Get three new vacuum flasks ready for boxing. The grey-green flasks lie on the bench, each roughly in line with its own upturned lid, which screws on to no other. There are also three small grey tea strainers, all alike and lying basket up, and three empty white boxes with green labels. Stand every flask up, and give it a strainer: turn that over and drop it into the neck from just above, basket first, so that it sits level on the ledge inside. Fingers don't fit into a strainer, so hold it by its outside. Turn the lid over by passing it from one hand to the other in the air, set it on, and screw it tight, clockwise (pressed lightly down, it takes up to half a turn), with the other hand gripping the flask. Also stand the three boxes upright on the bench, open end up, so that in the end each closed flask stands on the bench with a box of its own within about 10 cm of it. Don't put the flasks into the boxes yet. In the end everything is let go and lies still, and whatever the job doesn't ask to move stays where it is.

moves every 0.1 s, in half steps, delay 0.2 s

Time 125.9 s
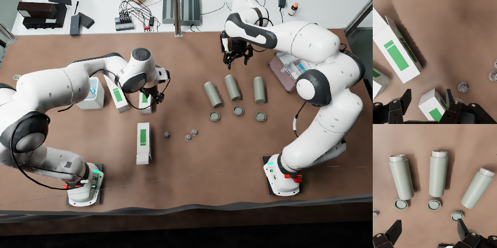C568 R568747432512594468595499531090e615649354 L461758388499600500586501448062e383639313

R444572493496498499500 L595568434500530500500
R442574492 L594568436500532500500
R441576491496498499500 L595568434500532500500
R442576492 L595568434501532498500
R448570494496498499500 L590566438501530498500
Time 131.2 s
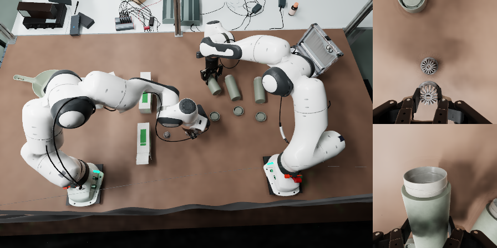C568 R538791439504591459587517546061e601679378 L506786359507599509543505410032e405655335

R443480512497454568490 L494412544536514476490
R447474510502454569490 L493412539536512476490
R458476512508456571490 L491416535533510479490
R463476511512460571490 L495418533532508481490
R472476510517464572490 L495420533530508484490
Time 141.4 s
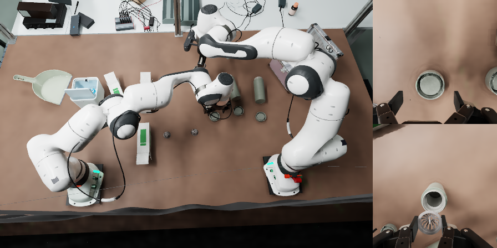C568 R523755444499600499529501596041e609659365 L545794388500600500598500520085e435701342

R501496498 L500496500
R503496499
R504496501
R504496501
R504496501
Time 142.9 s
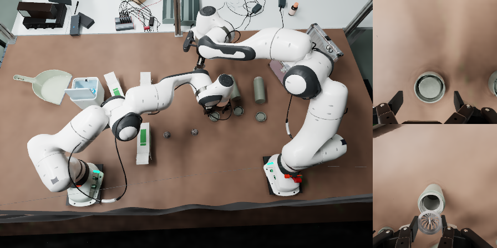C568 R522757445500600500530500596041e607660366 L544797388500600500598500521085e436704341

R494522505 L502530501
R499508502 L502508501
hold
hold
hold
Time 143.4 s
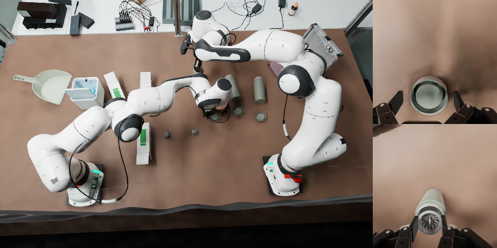C568 R519763446500600500530500595041e605664369 L544804388500600499598500521085e436708342

R499500502500500500540 L501500503500500500460
R499500502500500500540 L502500501500500500460
R499500502500500500540 L500500500500500500460
R499500502500500500540 L501500498500502500460
R499492502500500500531 L500486500500500500460
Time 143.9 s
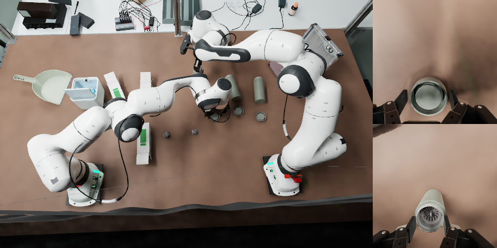C568 R519763446500600500530500595055e605664369 L544804388500600500598500521069e436708342

R500482500500500500521 L500474500500500500460
R506466492492500504512 L509446501509510494460
R511456483485498512500 L516432501515520488460
R521462476473496523500 L529438500531534480490
R527476470464494531500 L539454503541544475490
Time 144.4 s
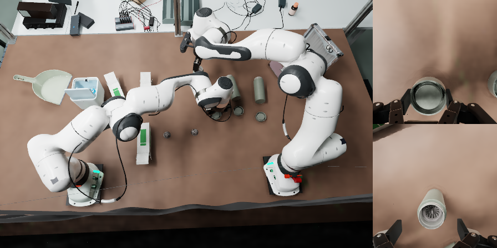C568 R519759446498600497530503595090e606664369 L546797389503600504599496515060e436703341

R529488464461494536500 L546470500550546473490
R526486465462494535500 L542468502551546479490
R523484462463494533500 L544462506556542482490
R520484463464494536500 L544462506558540486490
R525484464464496536500 L540464505561536488490
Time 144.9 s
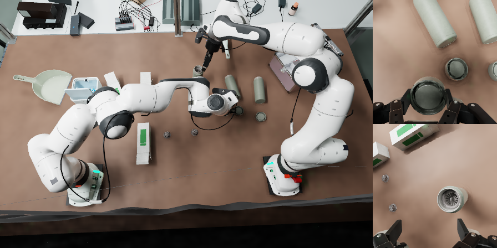C568 R526753438472590466520540589090e619663372 L558784390531588536593480469060e432685337

R529486461464496536500 L534462506560532490490
R527488460468496534500 L523460506559528492490
R526490462469498532500 L515460506557524495490
R530492455469498532500 L503458507556520497490
R533492452469496535500 L494456505557518498490
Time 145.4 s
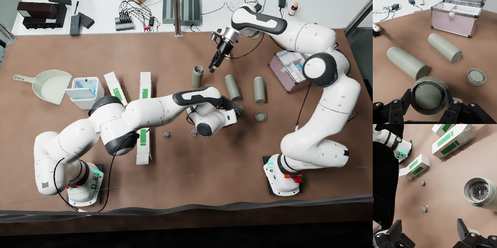C568 R533750429449562440500570572090e632668378 L567774391552558563576501435060e437682322

R547500435465498537500 L456446504562516498490
R557504420460498541500 L424434502566514499490
R561512403462500542500 L391426501560508500490
R556516400463502540500 L377426503555504501490
R512508407479502524500 L417454511535502502490
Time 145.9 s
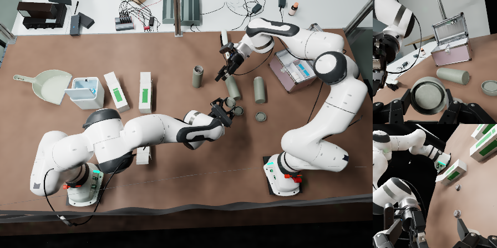C568 R545750412437520425472584546090e646675381 L559760392564518575565540435060e437675307

R472500420492500512500 L467480514516500498490
R454494447 L507496514
R467494463 L505500513
R492500490 L500502507
L499500504
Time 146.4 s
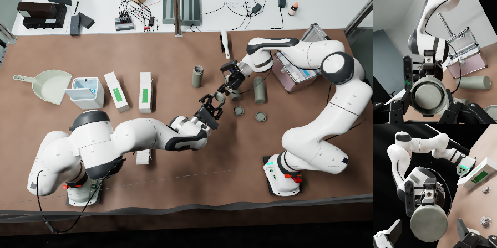C568 R544752392436500423459585534090e653677381 L546752394565500576564553445060e432667302

hold
R497496501
L498502503
hold
hold
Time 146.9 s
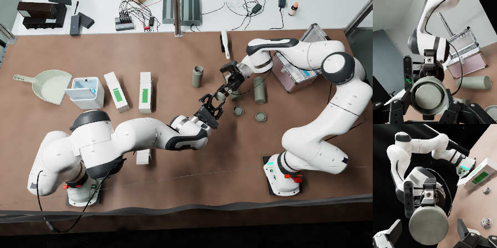C568 R544752391436500423459585534090e653677380 L546752394565501576564553445060e432667302

hold
hold
R502500504500500500460
R504502508500500500460
R504502508500500500460
R503502502497500501460
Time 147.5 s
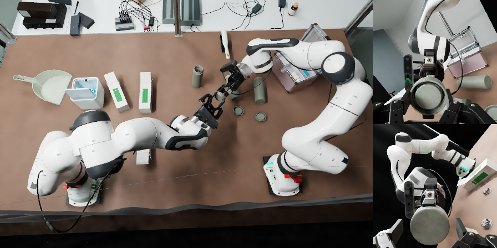C568 R544752392435500424459584534081e654677380 L546752395564501577565553445060e432667302

R501500498498498499460
R501500498500498500460
R501500498500498500460
R501500498500500500460
hold
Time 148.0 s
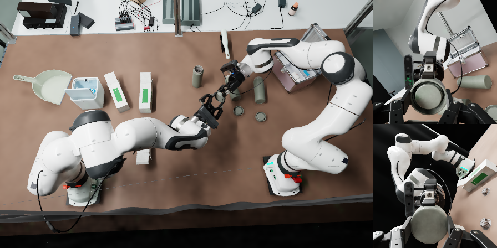C568 R544752393435499424459584534061e654677381 L546752395564501577565553445060e432667302

L500498500500500500530
L500498500500500500530
R511500512 L485498483500500500530
R523500530 L469500464499500502522
R516500562522498493490 L462500474494494498513
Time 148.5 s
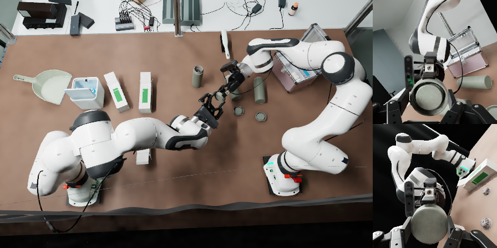C568 R544752392435499424459585534061e653677380 L546752395564501577565553445072e432667302

R498500578542498488490 L466500501489486495505
R472496585560494480490 L482504536486482493500
R463496576562492477490 L491508545483480493500
R463504576562490477490 L496510553481478492500
R467504577560490480490 L496514553481476492500
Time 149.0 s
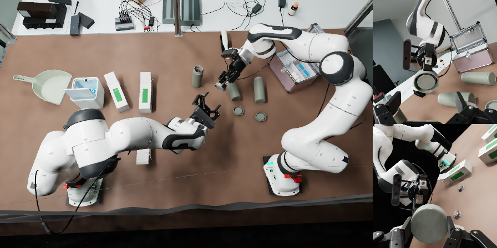C568 R544752409439531427466573559061e647671378 L539752395557505582572546448090e429664302

R467502577559486477490 L490520554481474489500
R465502576558484474490 L485526555480470487500
R462500571558482472490 L475534558477464484500
R463502569555480472490 L471540557478460483500
R465500566555478469490 L463548562477454480500
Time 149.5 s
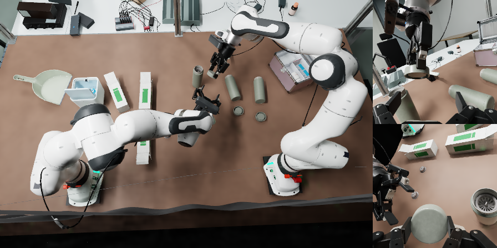C568 R535752429460577451468538587060e631661372 L535756410536515592588529461090e433669309

R462500566553478468490 L457554563479450478500
R463500562550478466490 L456558562481448478500
R464500560547480467490 L458554561484448477500
R478512543529488479490 L474542552490466486500
R489522524514494490490 L489528545496486495500
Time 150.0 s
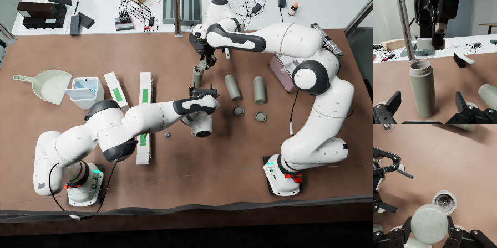C568 R525752444492599490454505589060e615660369 L523769427498529596600504501090e437679318

R504516515 L498510521
R499502509
R496496499 L507498493
hold
hold
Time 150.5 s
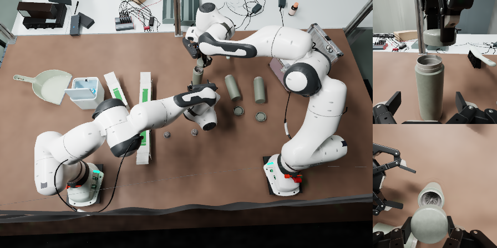C568 R523755449500600500450500587060e609663369 L520775434489532594599500511090e439687324

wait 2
R490506493 L497506515
R480514487 L494510530
R474532485 L492520558
R478544490 L494526573
R491544499 L497522561
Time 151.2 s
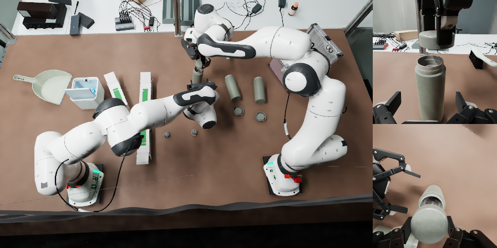C568 R521757447500600500450500587060e608663369 L519776438489532594599500512090e439689326

R496536502 L501516542
R501522503 L504502515
R500516500 L503500507
R499514502
R499514502
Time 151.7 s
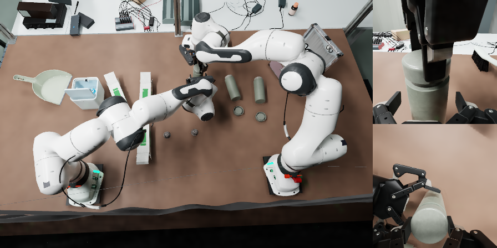C568 R519765446500600500451500587060e607666371 L518780449489533594599500512090e439696332

R499510502
R499504502
hold
hold
hold
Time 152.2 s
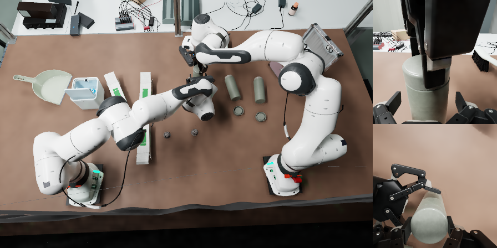C568 R519767446500600500451500587060e606667372 L518780450489532594599500512090e439696332

R500502500 L500500500500500500460
L500500500500500500460
R500502500500504500490 L500502500500500500460
R500502500500508500490 L500502500500500500460
R500502500500522500490 L500500500500500500460
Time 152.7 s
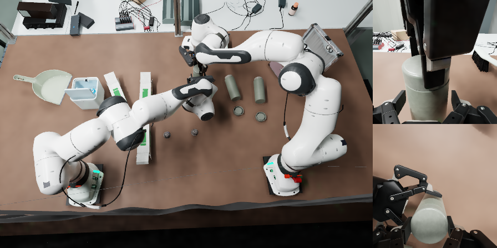C568 R519767446500600500451500587060e606666371 L518780450489532594599500512073e439696332

R500502500500534500490 L500500500500500500460
R501502498500566500490 L500500500500500500460
R501502498499596502490 L500500500500500500460
R501502498498604499490
R499502497498602499490
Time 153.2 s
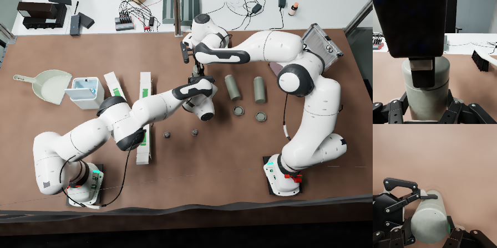C568 R519767446500600500490500599060e605666370 L518780450489532594599500511062e439697332

R499502497498602499490
R501502496500602500490
R501502496500604500490
R499502494500604500490
R499502494500604500490
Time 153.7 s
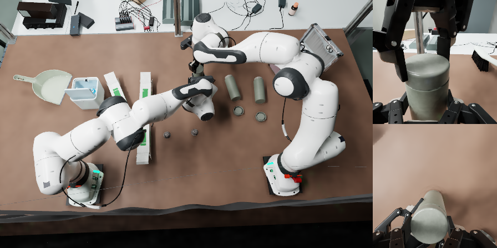C568 R519767447500600500577500564060e601664367 L518780450489532594599500511062e439697332

R497502493500604500490
R496500492499560502490
R496500492499516502490
R497500493
R497500493
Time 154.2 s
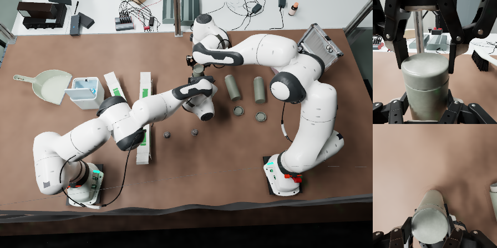C568 R519767447500600501600500495061e599663364 L518780450489532594599500511062e439697332

R497500493
R497500493
R497500493
R496500495
R496500495
R496500495
R496500495
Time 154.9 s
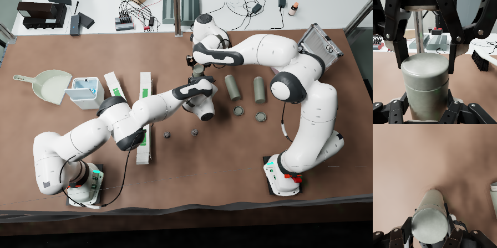C568 R519767447500600501600500494061e599662364 L518780450489532594599500512061e439696332

R498500496
R498500496
R498500496
R498500496
R498500496
R498500496
R498500496
R498500496498500499530 L499498502500500500525
R498498496498500499530 L499498502500500500525
R498488496498498499530 L502492482500500500525
R502476508503496499521 L508490457497500501518
R523464509500498500512 L496472420493500500509
R537458503497498501500 L481458403488500499500
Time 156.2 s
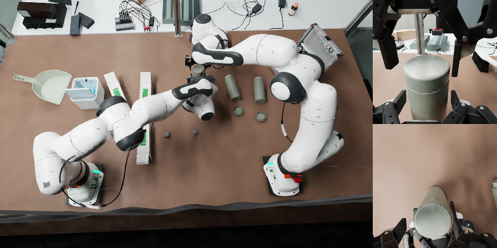C568 R518766445500600500600500494083e599662363 L518779448489533594599500512081e438693331

R585482502491498499500 L436444423471502500500
R624508502488498499500 L400440451458500498500
R646530502487498501500 L379442476447502496500
R637526501489498502500 L385446477449504497500
R629524496487496501500 L392466467449502497500
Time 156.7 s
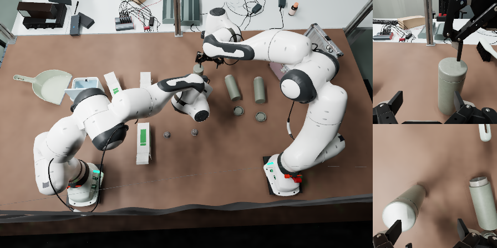C568 R537763445500600493600500494090e607656361 L505765432489553584599501512086e426668325

R629526498487496501500 L393476469448502498500
R633528501487498501500 L395494472446504497500
R628526497487498501500 L399506475446504495500
R620526494487496501500 L407530470446504495500
R618526493487496501500 L409540470446504495500
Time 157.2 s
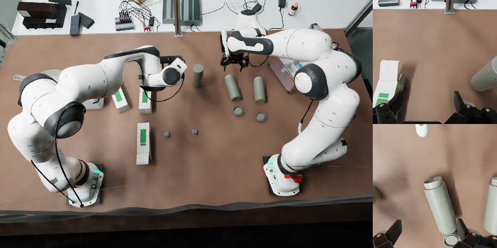C568 R571771445499598480600500494090e618652360 L476757427492585552599503510086e399647326

R623528494487498501500 L407560470444504493500
R625530493486498500500 L405572472441506491500
R620532494487496501500 L408578476441506491500
R613532494487496501500 L417576480445504492500
R571532492493498500500 L455560484467502495500
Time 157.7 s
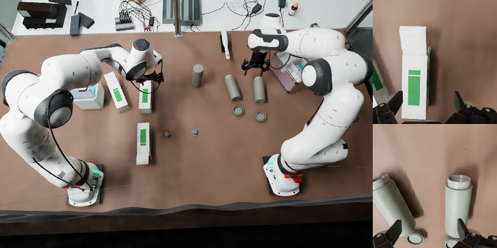C568 R603779442498595468600500495090e626653362 L449771420498600503600502506086e390646331

R534534492 L483548489485502497500
R505520496 L506522487
R504504501 L503508495
R510494507
R508496503
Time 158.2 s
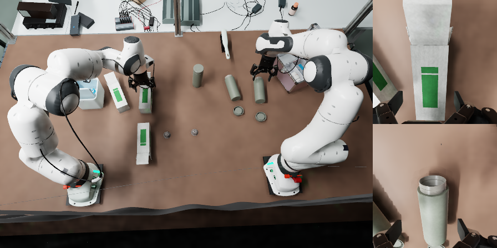C568 R614786439498593464600501496090e630655366 L440783417501598482600500504086e390652341

R506498502 L501502496
R506498502 L501502496
R506498502
hold
hold
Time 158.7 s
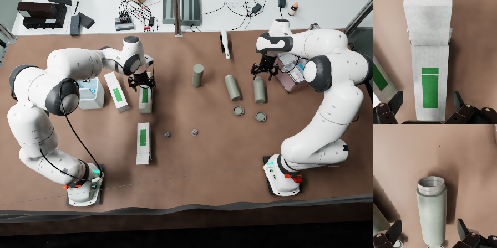C568 R615786440498593464600500496090e630655366 L440783417501598482600500504086e390652341

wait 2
R501516496 L501516498
R500530493 L501534496
R500556486 L501564491
R499566480 L502578489
R501554481 L501564491
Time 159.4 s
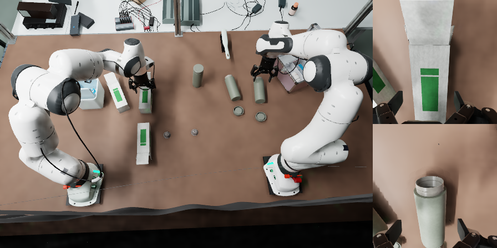C568 R616789438498593464600500496090e630656366 L440788416501598482600500504086e390653342

R501536488 L503540495
R499512497 L501512498
R500506500
hold
hold
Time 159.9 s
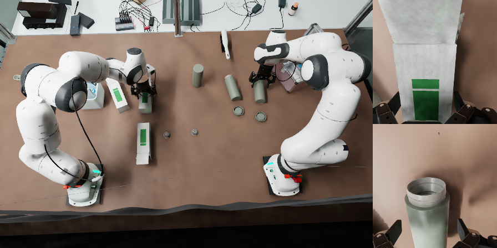C568 R616799435498593464600500496090e630658369 L440799414501598482600500504086e393657347

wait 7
R500500500498502499460 L502500501500502500460
R500500500498502499460 L500500500500502500460
R498498499499500502460 L500500500500500500460
R498498499500500500460 L500498500500500500460
R498492499500500500460 L500492500500500500460
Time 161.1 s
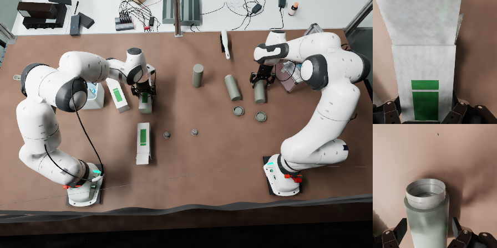C568 R616799435499593464600500496072e629658369 L440799414501598482600500504070e393657347

R501486498500500500460 L500488500500500500460
R492456494504500501460 L508464506499506494460
R485430490508500498460 L514446512500510490490
R453408470527502496490 L542454534499526473490
R427408455542502495490 L566476552499542458490
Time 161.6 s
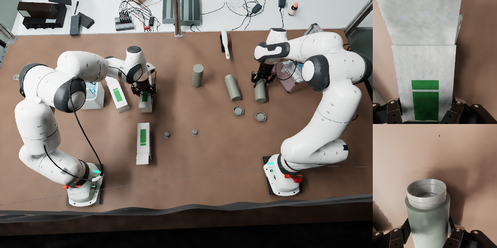C568 R615794435498594466600500496061e629655364 L441795415503598482600497501067e392657347

R412414438551502493490 L581490562502548448490
R417418437551502493490 L577484562506548448490
R419422445551502493490 L575468553511546445490
R418428439551502493490 L576466552514544444490
R413440439551502493490 L570470550521542444490
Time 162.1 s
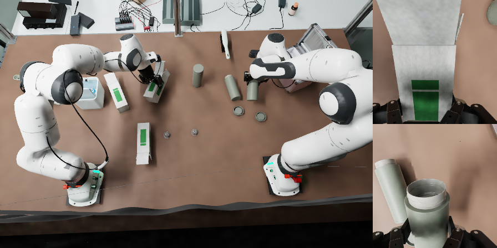C568 R595770425503600504600498494061e626638329 L458788429533592479584461462067e386662355

R412450445551504496490 L571468546525542445490
R415470454548504497490 L566468538526538448490
R420482460545502494490 L558474535527532450490
R424496473542502495490 L551478528530528453490
R422504476541502496490 L550480522530524455490
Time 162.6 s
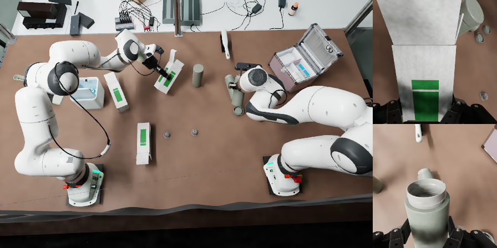C568 R571757410507588547600497491061e623638297 L476779440565572477538443427067e377674366

R427520482538502497490 L545486519531520458490
R427526487537502496490 L544492518530518460490
R417540490538502497490 L545498516535516456490
R407550490543502498490 L549500517539516454490
R402566487546500497490 L549508517543512452490
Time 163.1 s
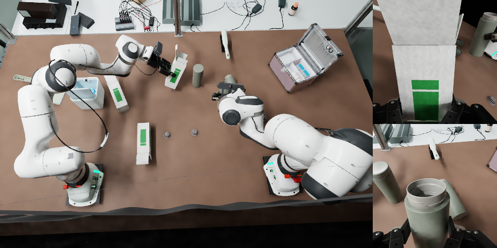C568 R551761404510567573599498489061e602651280 L488776445585548479500460408067e370688374

R401572486546500497490 L546514517545510451490
R425560490532502500490e437622457 L533524512533504462490
R450552495520502499490e460580485 L520532509520502477490
R485536504 L509526504511502491490
R497530505 L508520503
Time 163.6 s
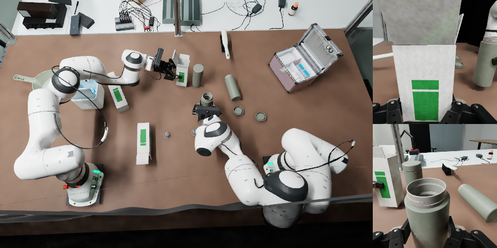C568 R529777399511538592599500489061e578684262 L498781449596520482483497402067e366711379

R502516501 L503512499
R500504500 L501504498
hold
hold
hold
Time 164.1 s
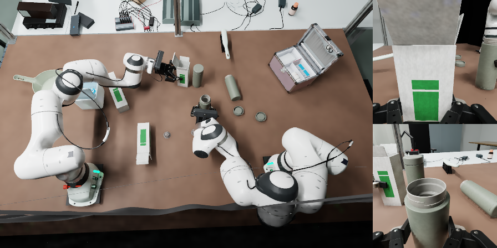C568 R528782400511536593599500488061e575688262 L499784449597517483482500402067e367716380

hold
R500500500500500500517 L501502498499500502523
R500500500500500500517 L501502498499500502523
R498492482500500500517 L482498502500500500523
R495486465500500500510 L462492506500500500517
R491470428494500498500 L428482514499500502508
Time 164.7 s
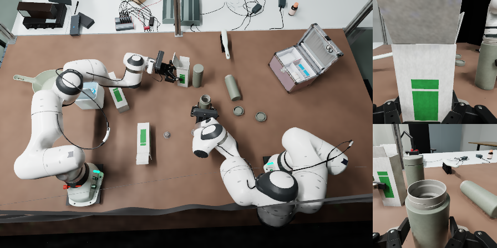C568 R528781400511536593599500488073e576687262 L499784449597518482482500402078e366715379

R492460408489498495500 L411476514499502504500
R496454432466492486500 L451476512503502517500
R500458468449486480500 L498480506505502525500
R501466503437482479500 L539484503506500531500
R493470503440480481500 L534488504504498529500
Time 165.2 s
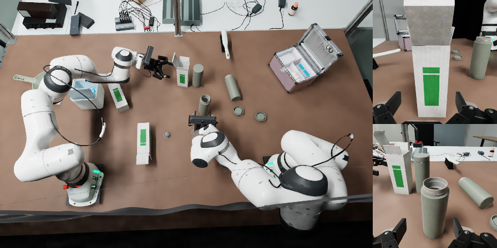C568 R525773383510549587599491494078e589669266 L483780453595526482482500402090e359707378

R489488480445476485500e568412653 L499490494504500527500
R487498472445474485500 L482488480505500525500
R485518468447474488500 L460488466503500521500
R483526469452476492500 L447490457502500518500
R479542459460478495500 L430492450501500513500
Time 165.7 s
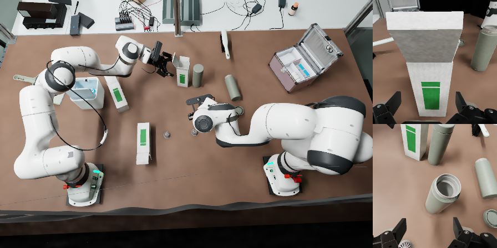C568 R523769381506585552595480523078e603642304 L487777451585550484482500402090e366691375

R477552453463480497500 L423490446502500511500
R474558456465480498500 L421488439502500508500
R475558459464478500500 L415486437502498508500
R476558457464478502500 L415486440501500506500
R476558457466480504500 L420488440501500506500
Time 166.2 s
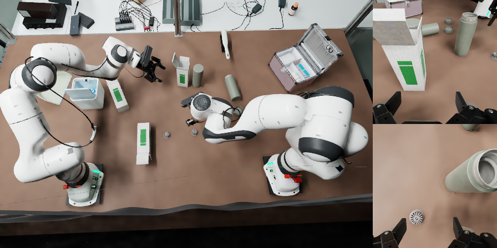C568 R519781370503598519587488548078e599643312 L468775438579560485482500402090e357674366

R482550473479488503500 L453492463
R489544488492496502500 L480494479501500503500
R495524497 L503496495
R497506498 L503498499
R499496502
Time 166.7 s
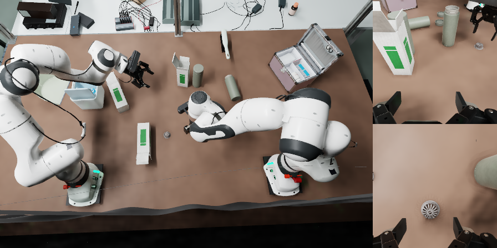C568 R515793364501600500581499559078e588649313 L454773429576563486482500402090e350663356

hold
hold
hold
hold
R500522500500500500484
R499544502500500500484
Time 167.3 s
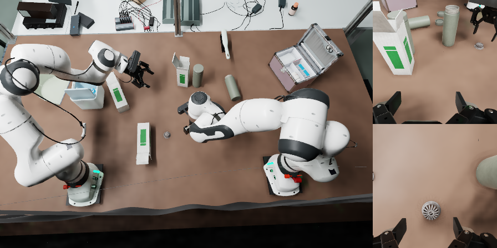C568 R515794364500600500581500559078e587650313 L454773429576564486482500402090e350663356

R497558505500500500487
R493552503
R493524500
R496506502e491508492
R498498503e497502491
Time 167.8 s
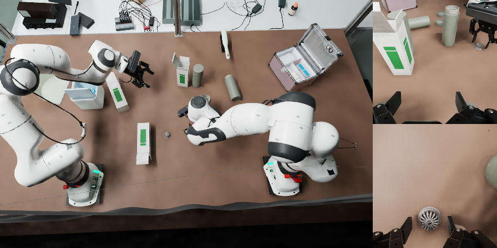C568 R515804363501600500581499559062e581654313 L454773429576564486482500402090e351663356

hold
hold
hold
hold
hold
